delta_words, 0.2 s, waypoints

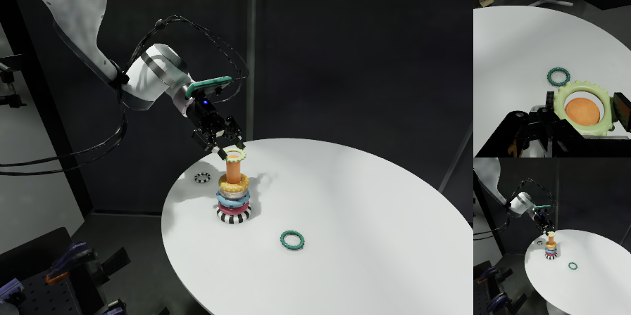R -17 303 570, 60 57 -56, -69 0 -73, 62. Camera 512, -1 49 87, 100 2 0

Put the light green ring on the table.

R left 5 up 23 away 21 tipaway 0 close 40
